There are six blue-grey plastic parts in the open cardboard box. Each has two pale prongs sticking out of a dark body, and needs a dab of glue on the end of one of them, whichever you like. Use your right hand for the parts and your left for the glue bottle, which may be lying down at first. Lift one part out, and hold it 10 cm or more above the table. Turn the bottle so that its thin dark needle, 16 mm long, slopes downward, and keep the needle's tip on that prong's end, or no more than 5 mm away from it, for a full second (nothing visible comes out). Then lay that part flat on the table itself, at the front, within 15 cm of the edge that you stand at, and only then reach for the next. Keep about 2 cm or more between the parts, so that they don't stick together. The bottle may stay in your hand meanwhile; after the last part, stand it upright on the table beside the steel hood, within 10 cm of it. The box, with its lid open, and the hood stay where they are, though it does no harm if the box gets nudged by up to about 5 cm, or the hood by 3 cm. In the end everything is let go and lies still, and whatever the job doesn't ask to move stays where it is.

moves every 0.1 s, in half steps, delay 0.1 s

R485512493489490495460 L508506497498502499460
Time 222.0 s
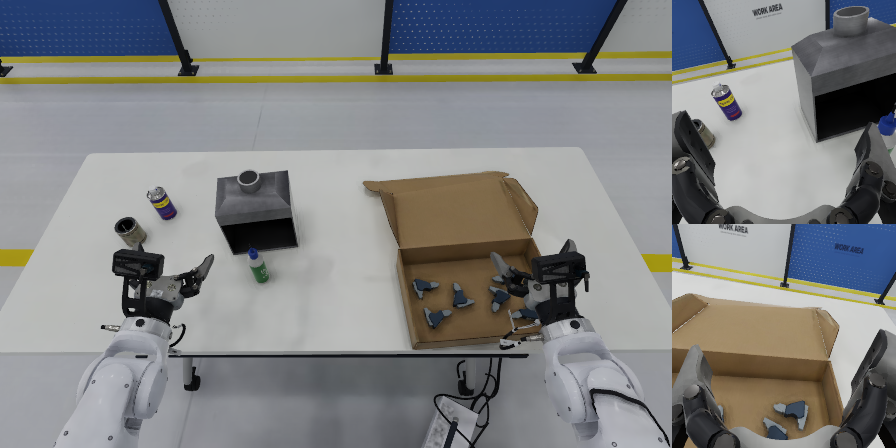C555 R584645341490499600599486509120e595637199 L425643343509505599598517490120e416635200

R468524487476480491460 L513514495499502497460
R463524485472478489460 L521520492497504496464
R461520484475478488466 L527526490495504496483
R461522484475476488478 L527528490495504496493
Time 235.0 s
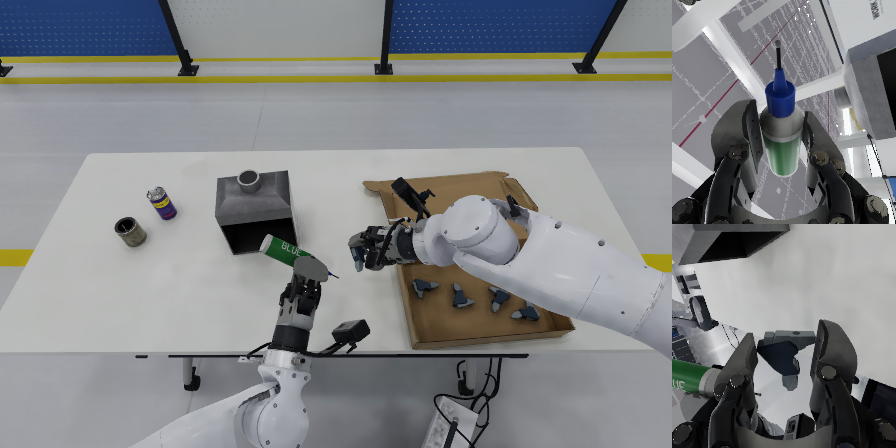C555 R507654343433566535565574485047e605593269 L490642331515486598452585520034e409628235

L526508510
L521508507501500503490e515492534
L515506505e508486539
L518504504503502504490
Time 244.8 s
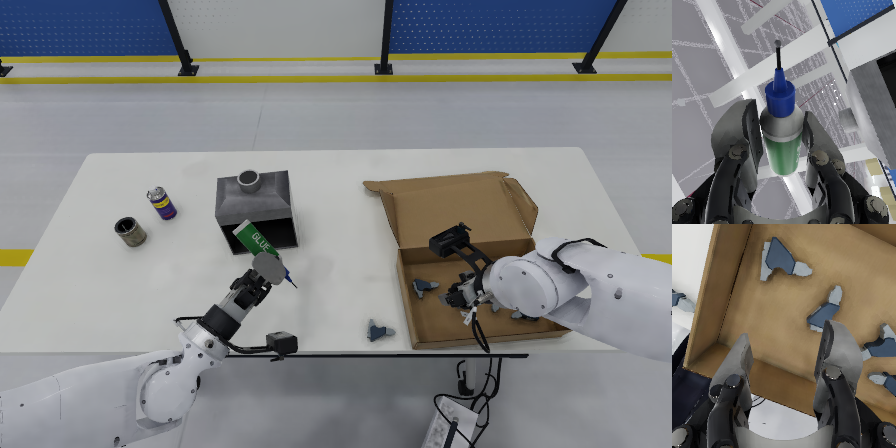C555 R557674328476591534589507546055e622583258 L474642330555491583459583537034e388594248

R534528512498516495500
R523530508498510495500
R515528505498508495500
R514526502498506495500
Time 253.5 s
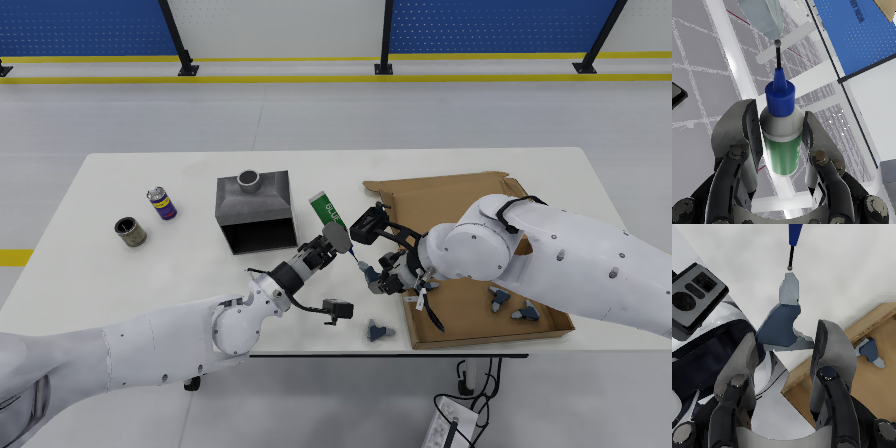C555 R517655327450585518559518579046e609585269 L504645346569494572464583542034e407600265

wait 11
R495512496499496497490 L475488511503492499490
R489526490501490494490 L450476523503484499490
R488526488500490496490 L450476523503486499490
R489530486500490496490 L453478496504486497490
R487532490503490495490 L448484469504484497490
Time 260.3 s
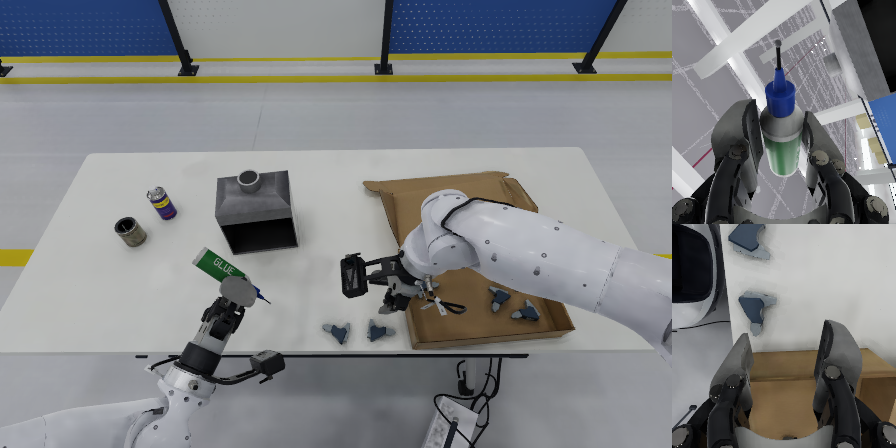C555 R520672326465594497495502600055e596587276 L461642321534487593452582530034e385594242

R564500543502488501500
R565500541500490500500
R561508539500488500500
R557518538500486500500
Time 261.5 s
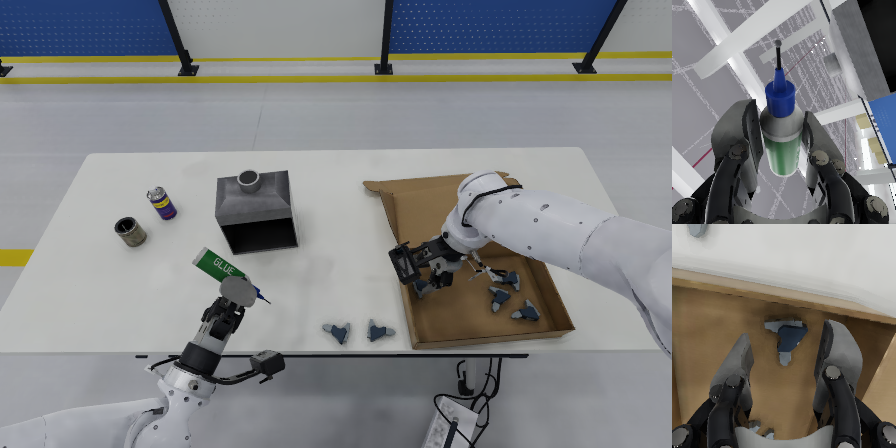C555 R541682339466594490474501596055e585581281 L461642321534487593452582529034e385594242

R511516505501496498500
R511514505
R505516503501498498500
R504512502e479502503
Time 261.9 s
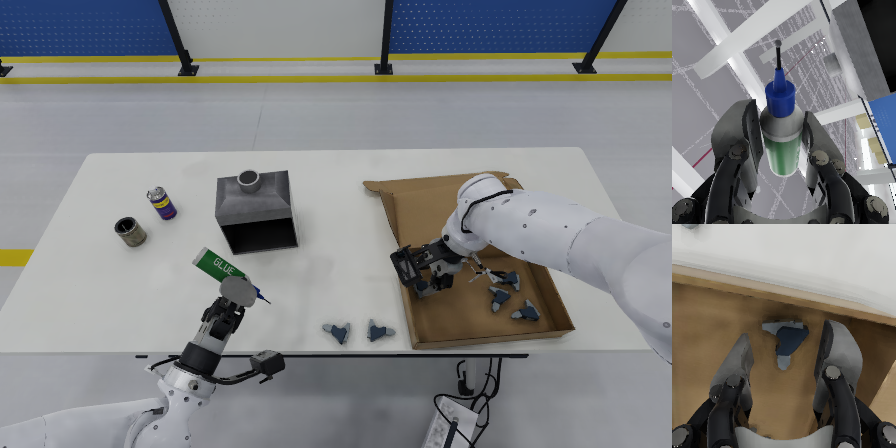C555 R542685340466594490472501596055e582582282 L461642321534487593452582529034e385594242

R502506501e483498503
R509502504
R505500504
hold
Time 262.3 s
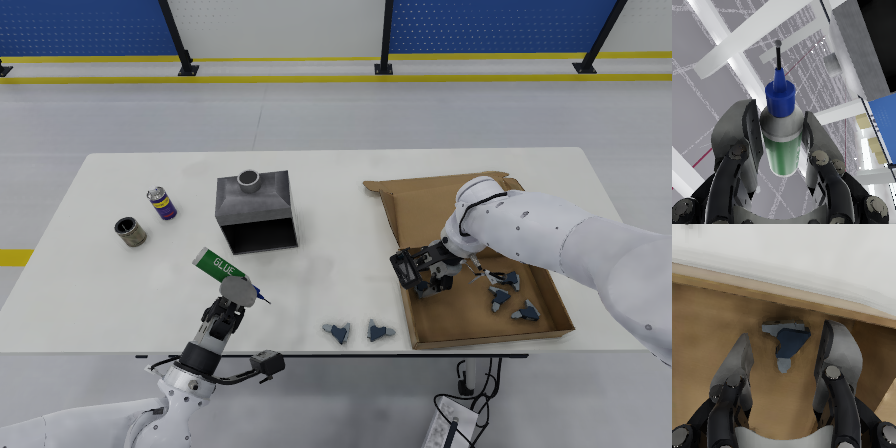C555 R542686340467594489471501596055e580582282 L461642321534487593452582529034e385594242

hold
hold
R500506500
R500512500500498500500
R500516500
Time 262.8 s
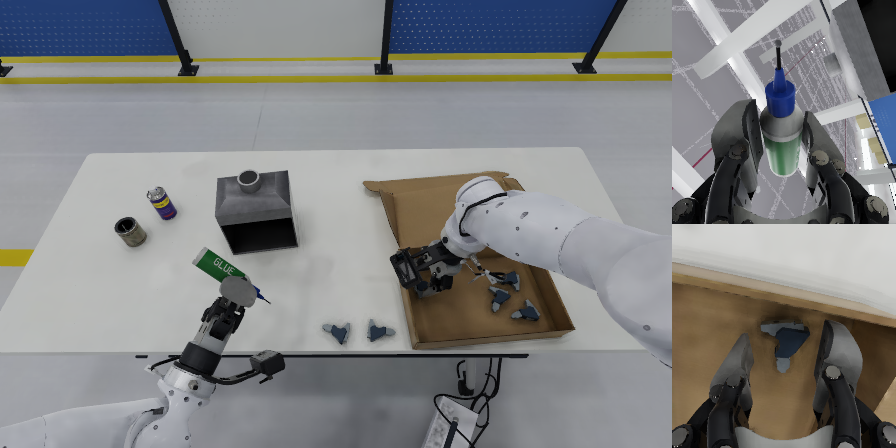C555 R542686340467594489471500596055e579582282 L461642321534487593452582529034e385594242

R500516500
R502512501e478508501
R499512502500498500500e475508502
R507514503
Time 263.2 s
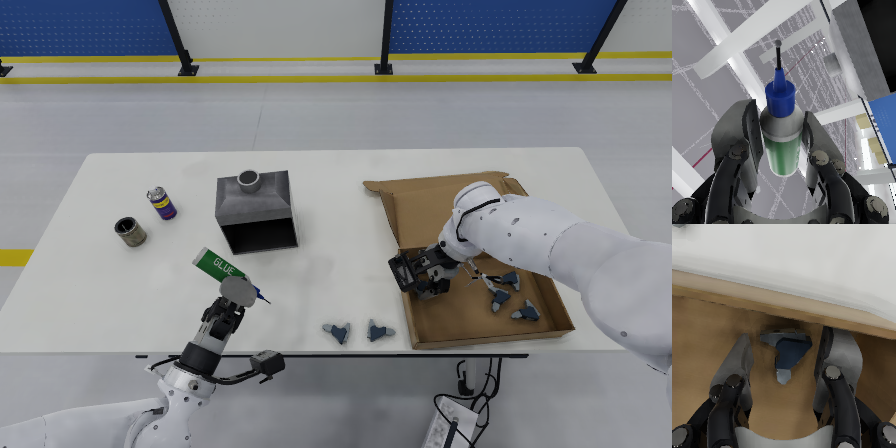C555 R541689339466593489470501595055e577585282 L461642321534487593452582529034e385594242

R505516503
R503516499
R500514500
R502508501
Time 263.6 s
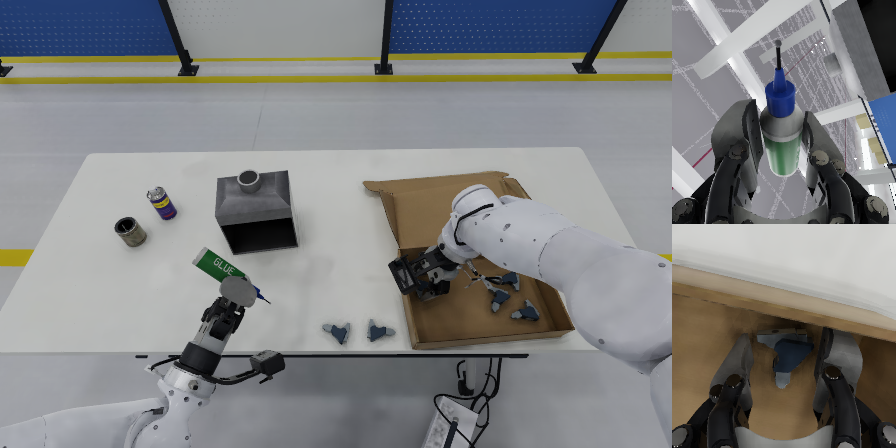C555 R542692340467594489469500595055e574587282 L461642321534487593452582529034e385594242

hold
hold
hold
hold
R500500500500500500460
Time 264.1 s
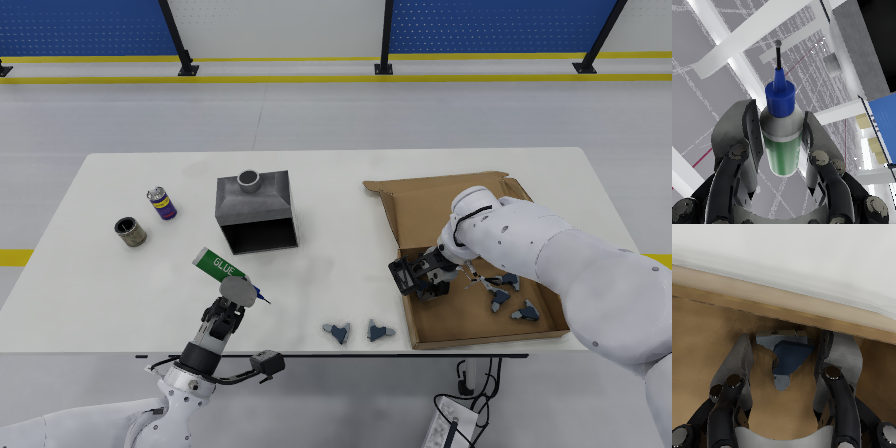C555 R542693340467594489469500595055e574588282 L461642321534487593452582529034e385594242

R500500500500500500460
R500500500500500500460
R500500500500500500460
R500500500500500500460
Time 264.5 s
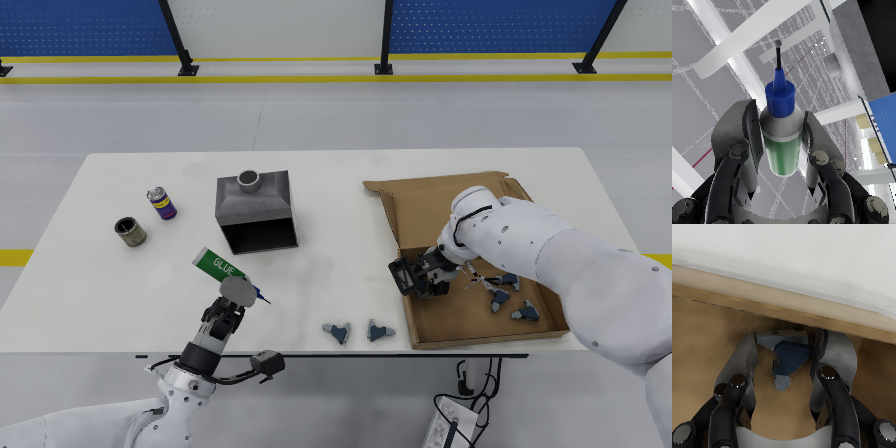C555 R542693340467594489469500595047e574588282 L461642321534487593452582529034e385594242

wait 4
R498486499496516505490
R497470501492532507490
R496462503491536509490
R491462500492536512490
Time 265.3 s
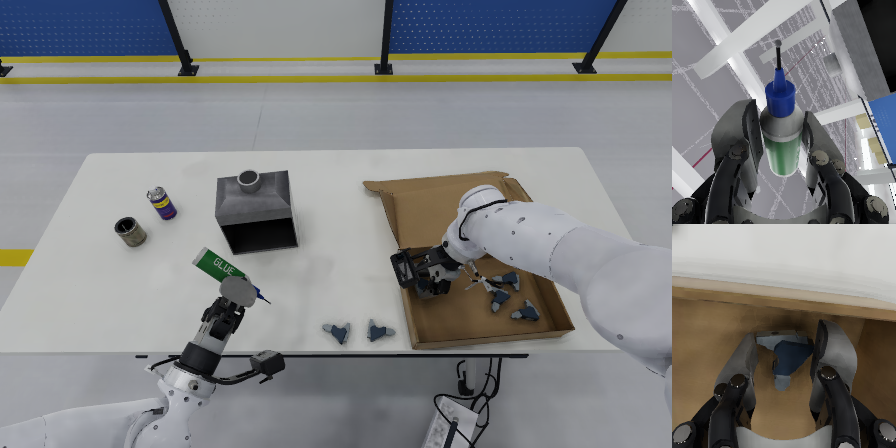C555 R542690340463592491484503599047e579585282 L461642321534487593452582529034e385594242

R489464499492536512490
R491464500490534511490
R487466500489534510490
R488468501489534510490
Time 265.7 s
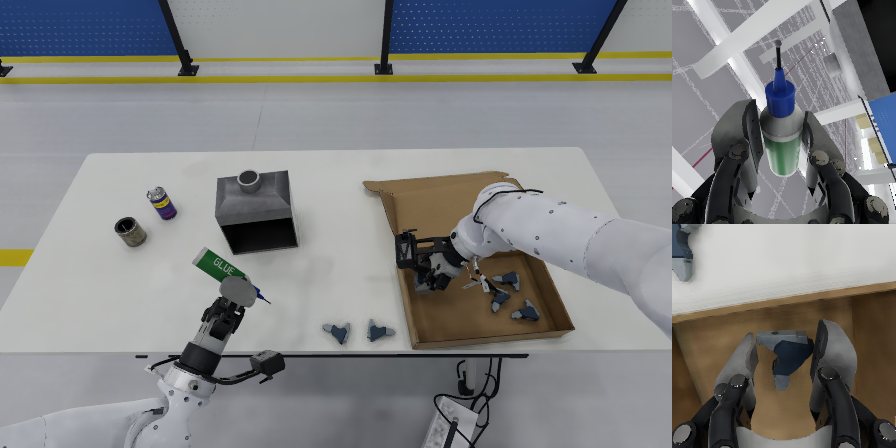C555 R541683340454589496510510599047e586579281 L461642321534487593452582529034e385594242

R487468500489534510490
R484468501489534510490
R480468500489534510490
R480470500489534510490
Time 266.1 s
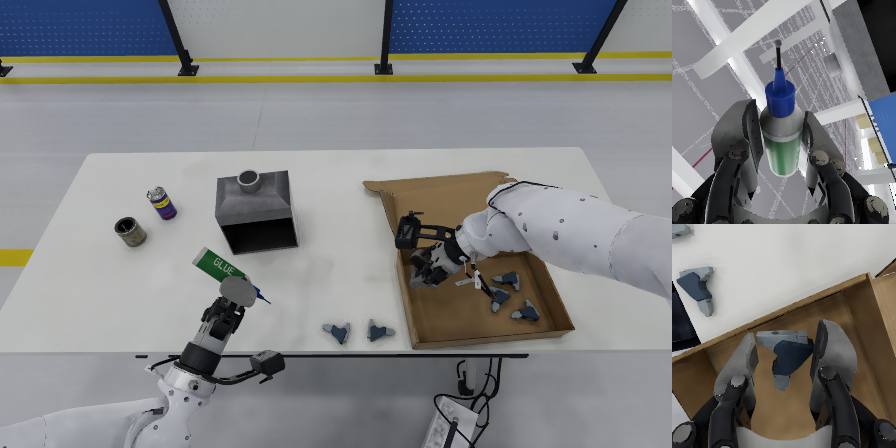C555 R538677340447585501534520592047e591575280 L461642321534487593452582529034e385594242

R480472500486534511490
R478472501486534511490
R475472502486532511490
R473474501485532513490
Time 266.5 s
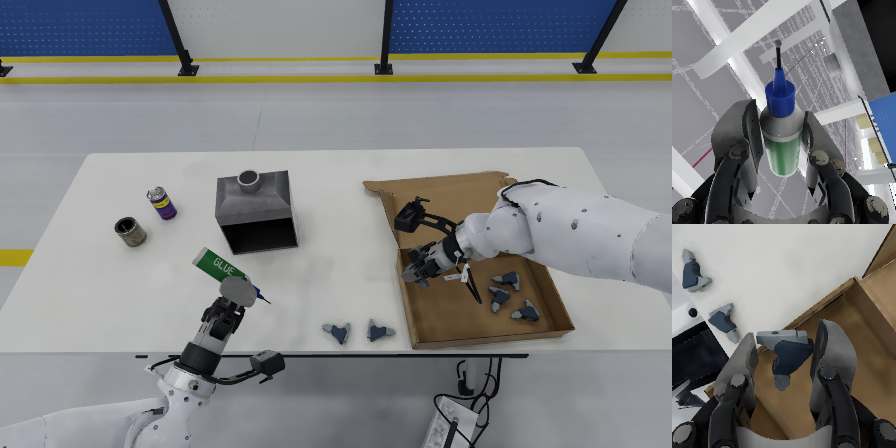C555 R534672340442581508554532578047e595572278 L461642321534487593452582529034e385594242

R473476501485532513490
R471476500485532513490
R469476501484532515490e519508491
R467478500482532514490e519512491
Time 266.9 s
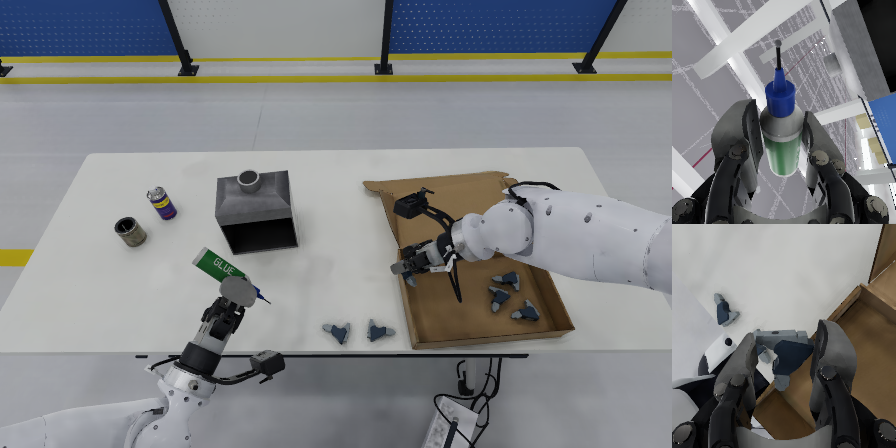C555 R528667341437576514568545558047e598571277 L461642321534487593452582529034e385594243

R467478500482532516490
R463478498484530515490 Le502494510
R467478500484530515490 Le502494510
R465478499482530514490
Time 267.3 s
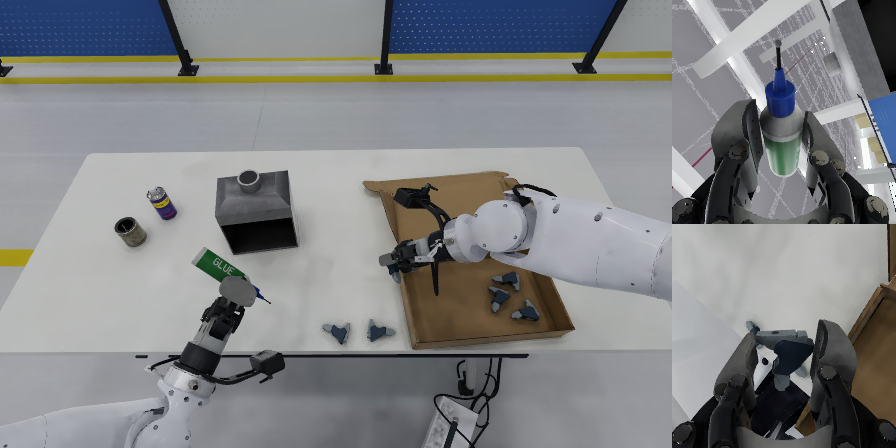C555 R522663342434572521574558535047e601573275 L461642321534487593452582529034e385594243

R466478502482532514490 L518500504500496500490
R466478502484532515490 L536500508500492500490
R467478500484532515490 L556492513502492496490
R465478499482530514490e511520492 L563490516502490496490
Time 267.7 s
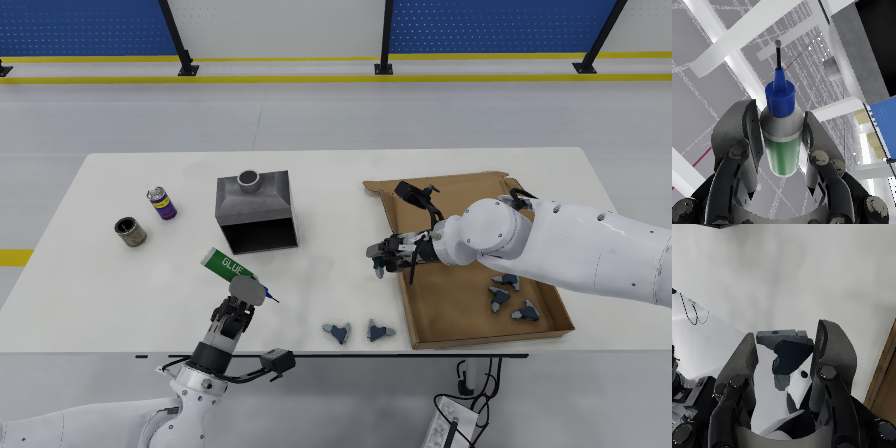C555 R516659342433568528573568510047e602574275 L466643322531487594450582527034e388597247

R463476498482530514490e510524493 L569492517504490497490
R462474500483532517490 L570492519503490499490e549552523
R474484499490518511490 L570492519503488499490e552556516
R490494498498504504490 L568492520502486496490
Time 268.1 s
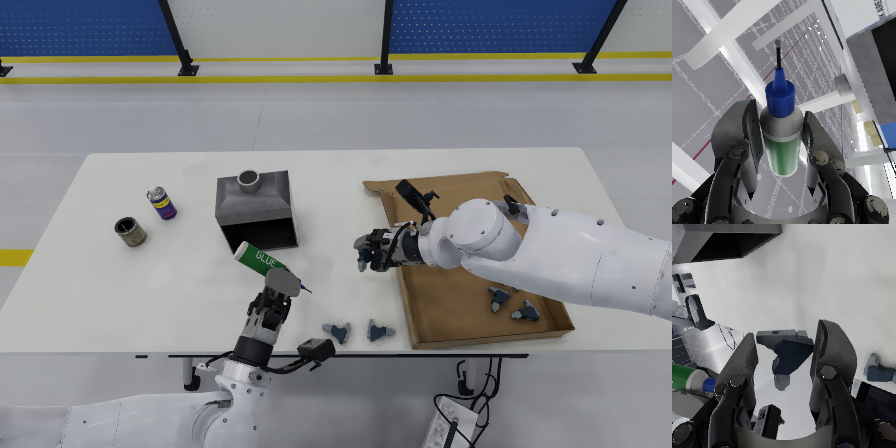C555 R509655343433566535566574486047e604578274 L480642325524486596449582525034e397605253

L541494512501492498490
L533498513503496499490
L536502517502494501490e537536497
L543500518e540540494
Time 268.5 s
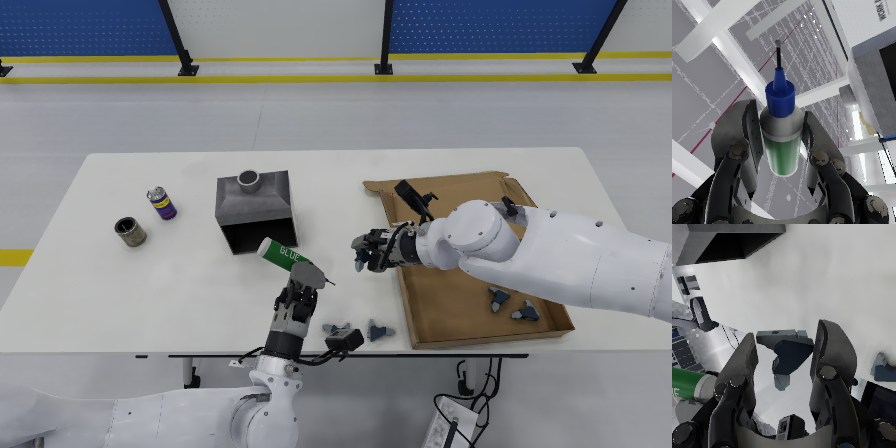C555 R509655342433565535565575486047e604578274 L489642328518485597448583522034e406612255

L519500511501496498490
L515502511
L518504513
L519504516
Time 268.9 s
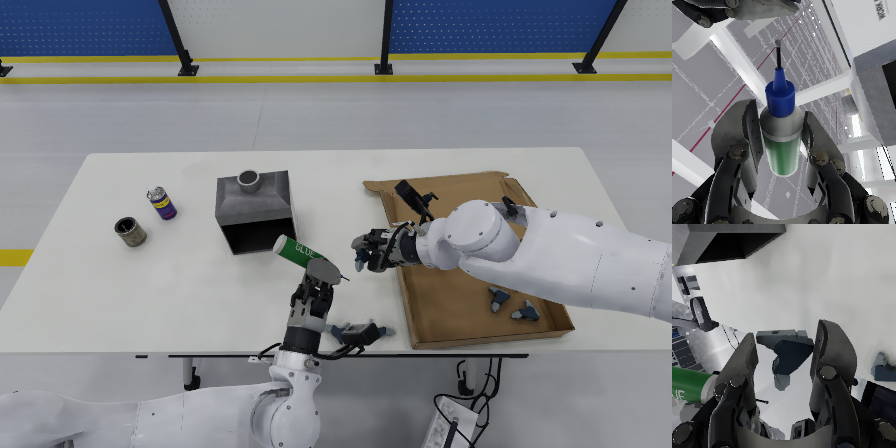C555 R509655342433565535565575486047e604578274 L495643330517485597448583521034e411617254

L514504513e518516495
L513502510e514516493
L509502509
L513500510
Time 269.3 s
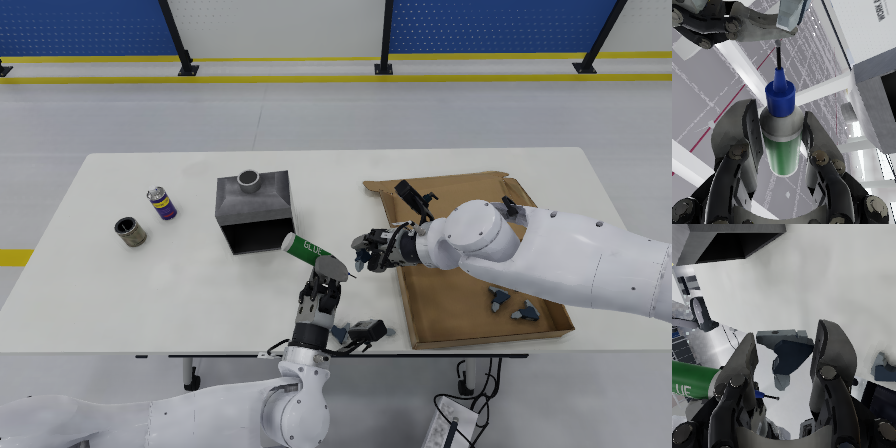C555 R509655342433565535565575486047e604578274 L498644332517485598448583521034e414620254

L513502510
L508500506
L503496504
L501496503
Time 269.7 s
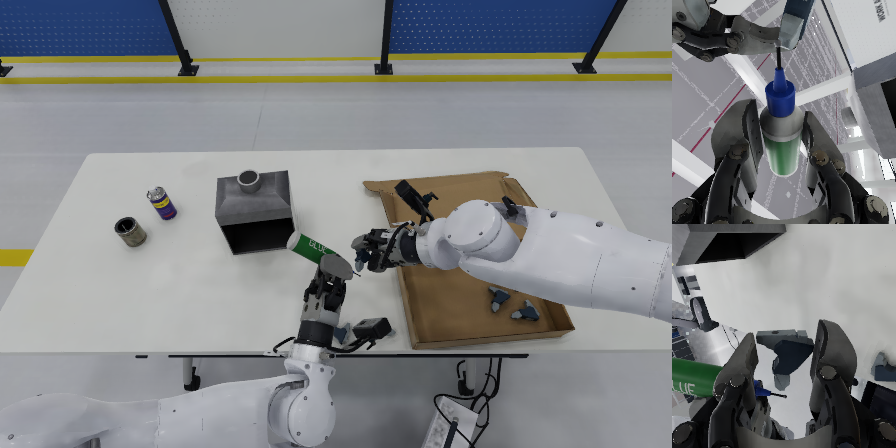C555 R509655342433565535565575486047e604578274 L499645333517485597448583521034e416621255

L501496503
L501496503
L501496503
L501496503
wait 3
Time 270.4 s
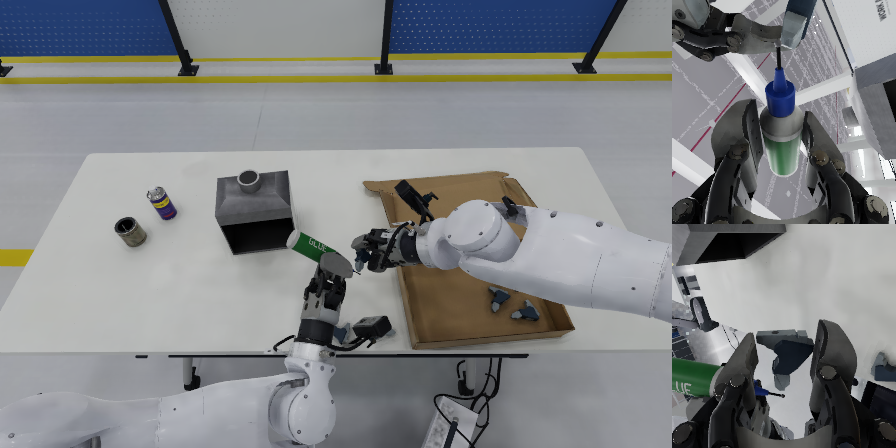C555 R509655342433565535565575486047e604578274 L499644334516485597448583522034e416620255

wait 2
L499502502
L497502505
L497502505
L499502506
L500500504
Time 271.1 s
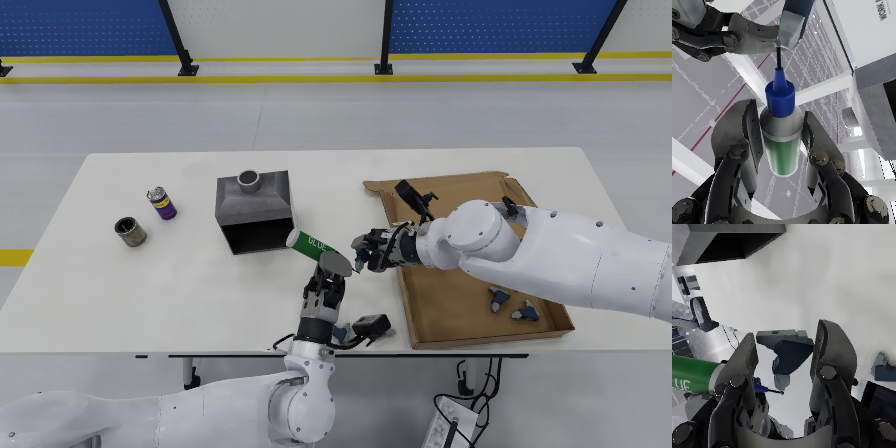C555 R509655342433565535565575486047e604578274 L499645335516485597448583522034e416620255

hold
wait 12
R486512496502496492490 L472488494
R473526492504490482490 L446476488
R471522491502490486490 L450478490
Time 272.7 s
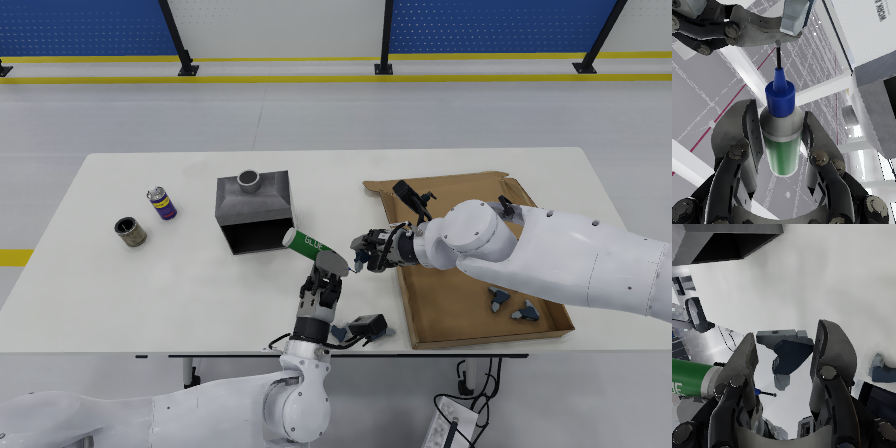C555 R507656342435567535568572488047e602578275 L496643334516485597448583522034e413619254

R475526493503492484490 L454490485
R474534494504490478490 L440498481
R466532488504488478490 L436506481
R467532491504488478490 L439508480e454484466
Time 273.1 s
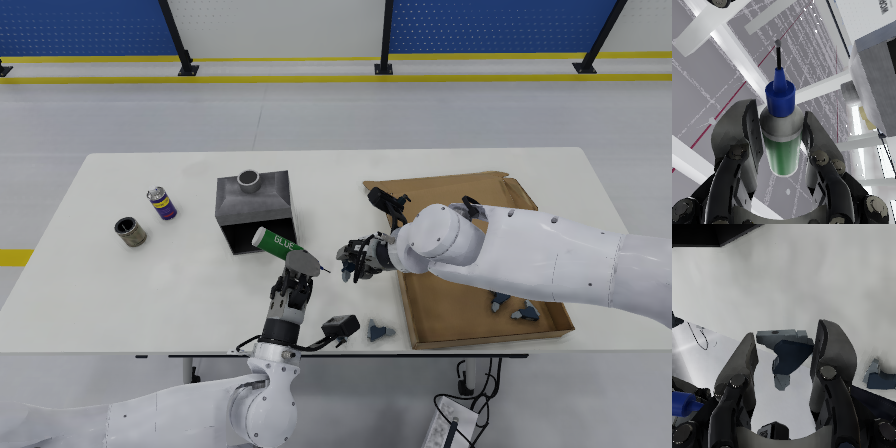C555 R501662340442575532578563494047e593577279 L484640332516484597448583522034e403614250

R466538493505488476490 L436508477e454482461
R465534490504488478490 L433506482
R467536491504488478490 L435504483
R467538491506486474490e437516508 L431504481
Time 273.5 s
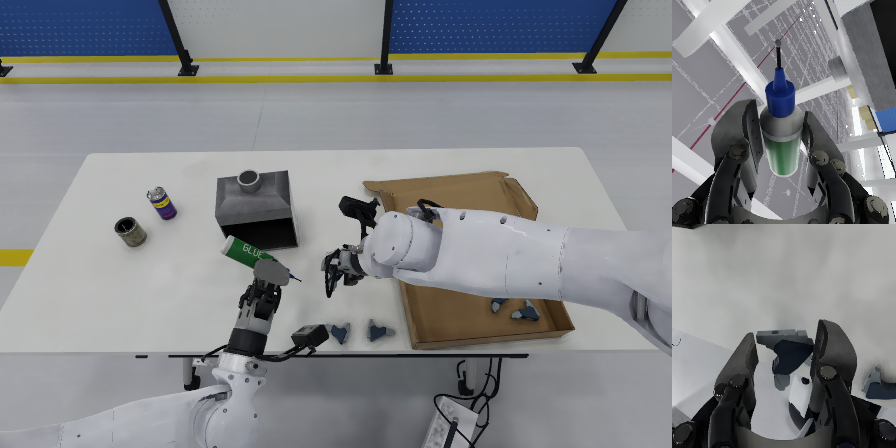C555 R494668339452582531587549503047e582577282 L471641329516484597448583522034e394609244

R467536489505488476490e440518505 L436508481
R463534489503490479490 L439510478
R462538491504488478490 L436510477
R467538489504488478490 L437512479
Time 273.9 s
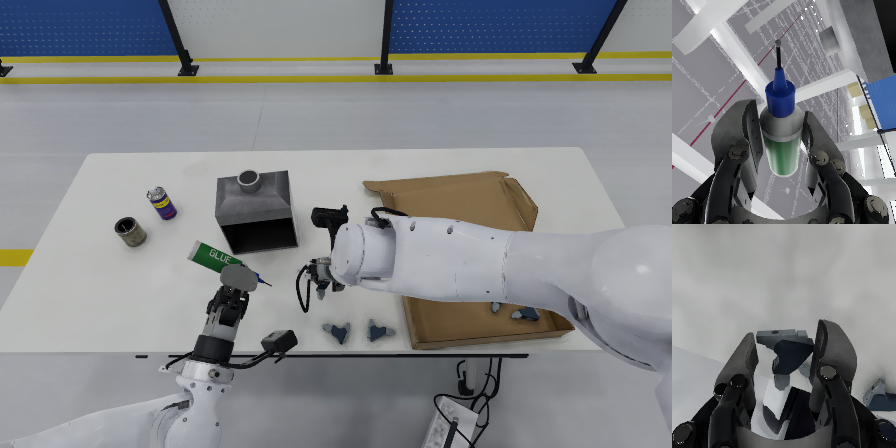C555 R487675337464588530593534513047e568580283 L458640326516483597449583523034e387603238

R471542491505488476490 L437512479
R470544493506488477490 L437510479
R469542490506488478490 L439510480
R485528495502494486490 L463510485
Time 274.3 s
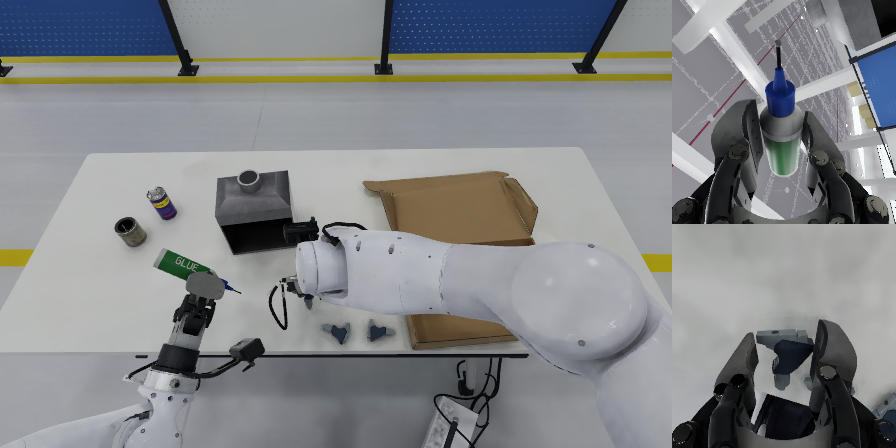C555 R480682335476592531596518522047e553583281 L445641323516483597449583523034e382597233

R489524499501496489490 L486510491
R488528501503496488490 L498510495
R483528494503494488490e462536478 L497508496
R488524492501496489490e472534480 L497508496
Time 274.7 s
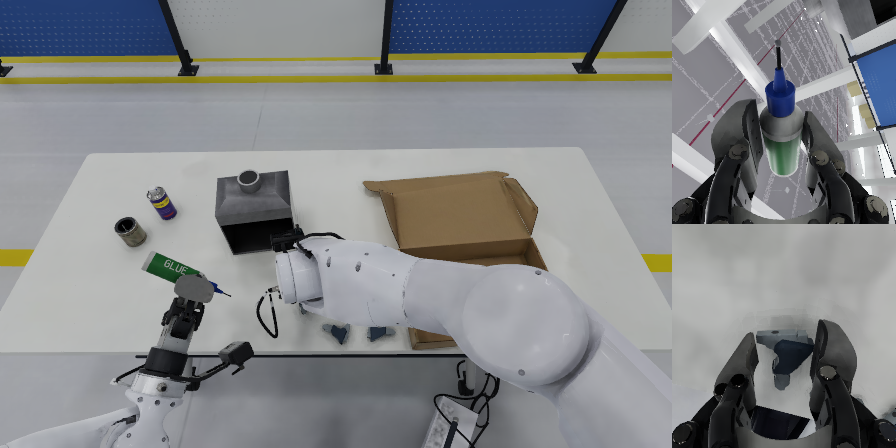C555 R477687335483593532596508527047e544587278 L442641322516484597449583522034e381595231

R489518495498498495490 L498508495
R487514494500498496490 L497508496
R493514497503498495490 L498504499
R493516497501498494490
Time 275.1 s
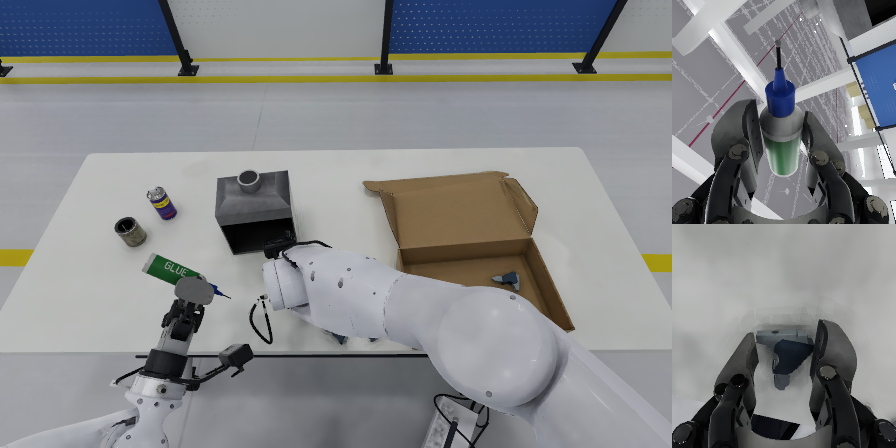C555 R475691334486594533596504529047e538592275 L442642321516484597448583522034e381595231

R493516497500496496490
R495510497
R499506497
hold
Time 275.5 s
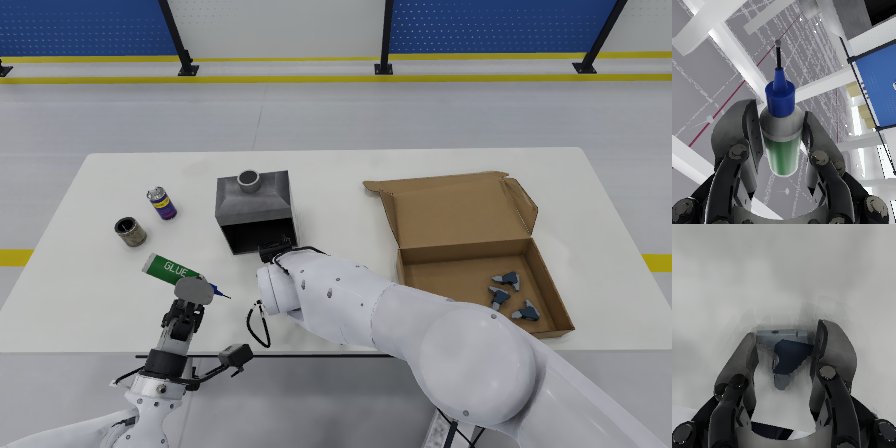C555 R474693334488594533595502530046e535594272 L442642321516484597448583522034e381595231

hold
hold
hold
R499502497499500497514
R499502497499500497510
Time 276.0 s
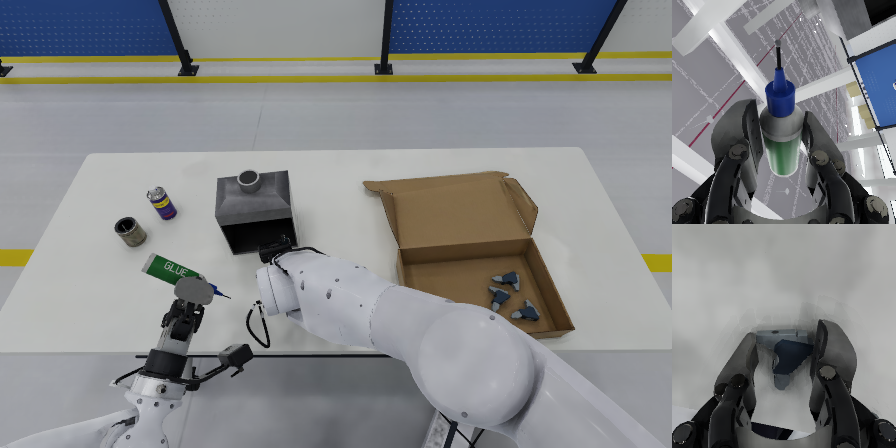C555 R474693334488594533595501530047e535594272 L442642321516484597448583522034e381595231

R500500500500500500508
hold
hold
hold
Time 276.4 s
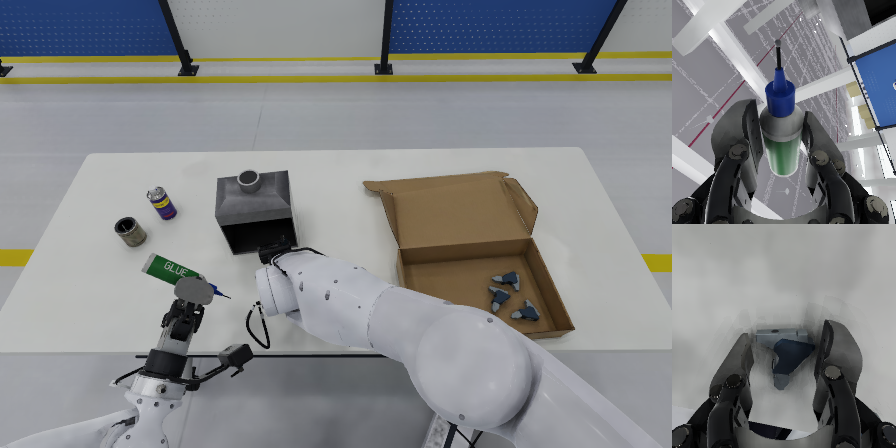C555 R474693334489594533595501531055e534594272 L442642321516484597448583522034e381595231

R500474500500504500500
R501448498500508500500
R512424503502510501500
R523416502500512500500
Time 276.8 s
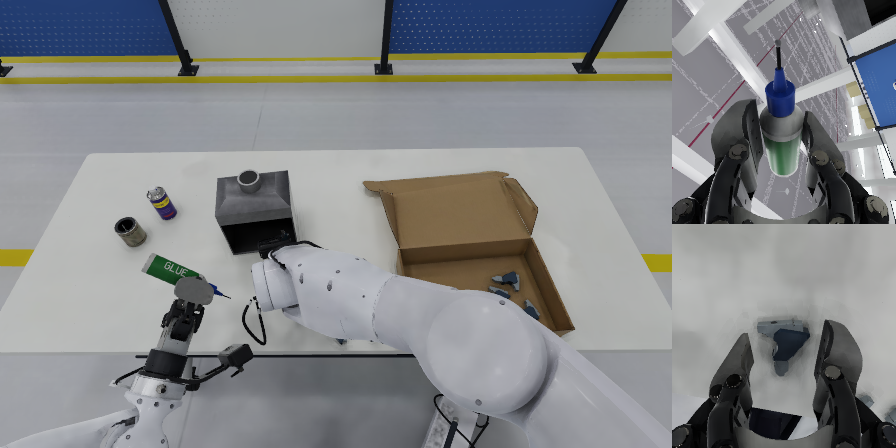C555 R475687334491594533597500526055e538589275 L442642321516485597448583522034e381595231

R552422502500516500500
R573434503502516501500e599460535
R581462502499512502500e596480525
R566484495498510504500
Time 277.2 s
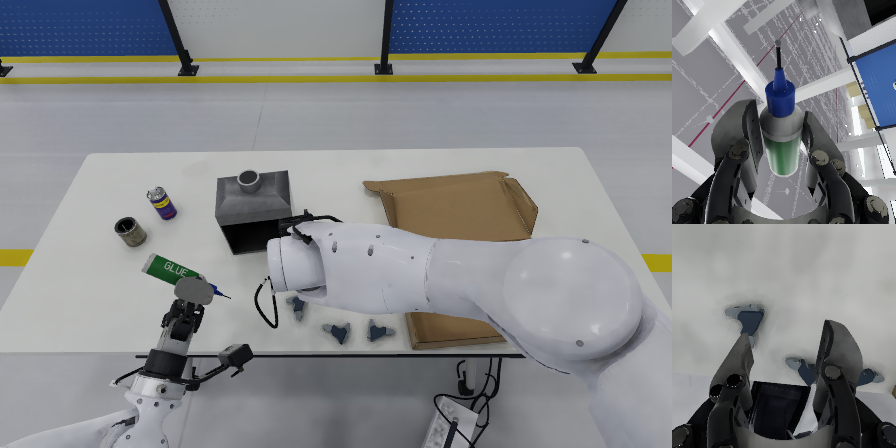C555 R488673335495594535599500515055e552579282 L442642321516485597448583522034e381595231

R566494495499508502500
R547496498
R548496500500506500500
R558498498500508500500e544480501
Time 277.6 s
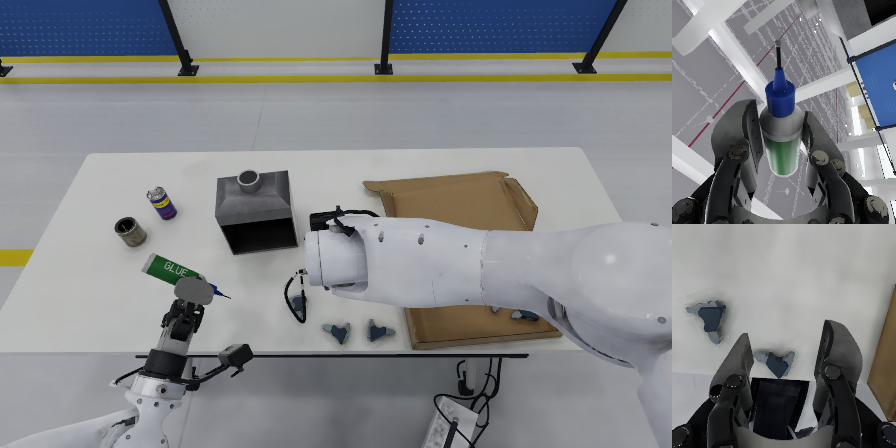C555 R500672335496594534600501509055e565578283 L442642321516485597448583522034e381595231

R575500504500510500500e553476500
R553498505
R553500500501506498500
R562500500500508500500
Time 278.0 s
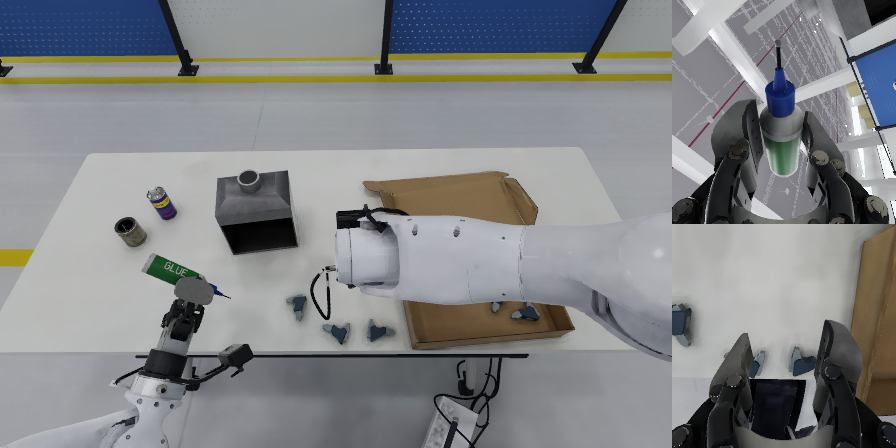C555 R511672335498594534600501504055e574574283 L442642321516485597448583522034e381595231

R578500503500510500500e550476492
R552500502e527472495
R554498503501504498500
R565498502501508498500
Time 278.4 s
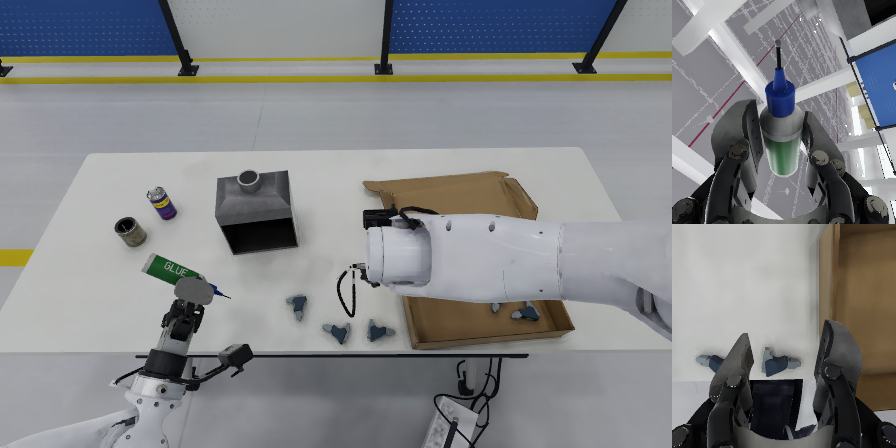C555 R523672335499594534600501499055e582571282 L442642321516485597448583522034e381595231

R580500504501510498500
R551502499
R550500501500506500500e521474492
R562500500500508500500e527470488
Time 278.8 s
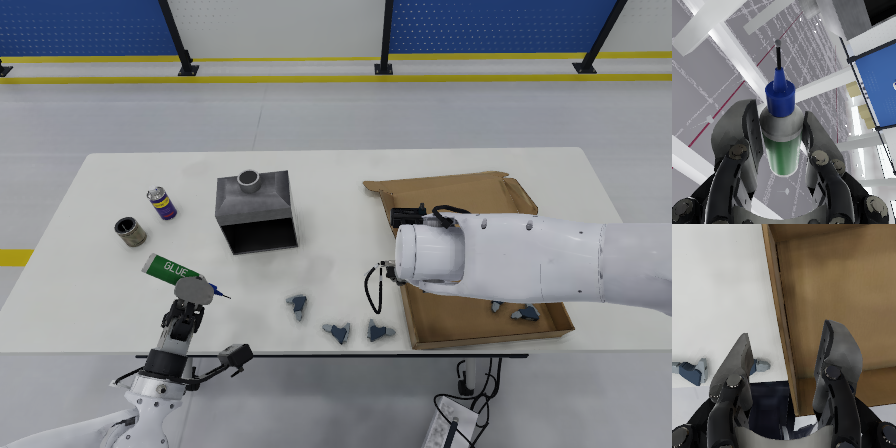C555 R535672336501594534600501493055e590569280 L442642321516485597448583522034e381595231

R585498507501510498500
R556500502500506500500
R553500500500506500500
R562500500500508500500
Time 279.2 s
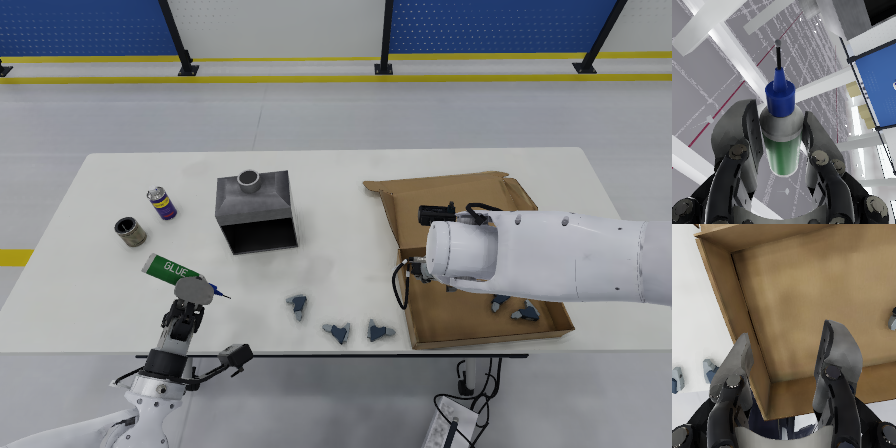C555 R547672337503594535599501488055e596565278 L442642321516485597448583522034e381595231

R581502502501510498500e533480482
R551502499500506500500e513478491
R555500501499506497500
R567498503501508498500
